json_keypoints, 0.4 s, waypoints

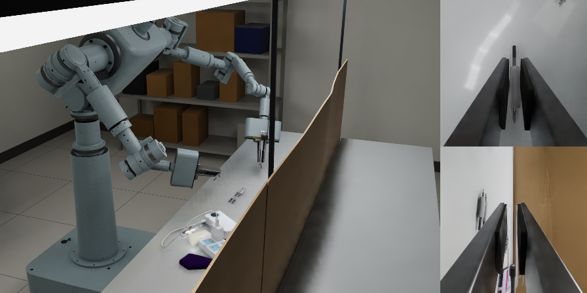R 364 34 91, 85 48 -20, 23 0 97, 9. L 476 284 72, 10 -52 -85, -89 -43 16, 10. Camera 1001 -1676 867, -32 88 -34, 94 34 0
{"right": {"points": [261.5, -23.8, 115.3, 360.2, 34.4, 76.8, 367.0, 34.4, 105.0]}, "left": {"points": [463.5, 346.8, 173.2, 462.2, 277.7, 73.9, 489.2, 290.6, 69.2]}}

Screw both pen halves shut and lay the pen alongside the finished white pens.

{"right": {"points": [261.8, -24.0, 115.4, 361.1, 34.2, 79.5, 366.6, 34.2, 102.3]}, "left": {"points": [437.2, 239.7, 163.6, 390.0, 155.9, 90.7, 411.7, 158.0, 78.6]}}
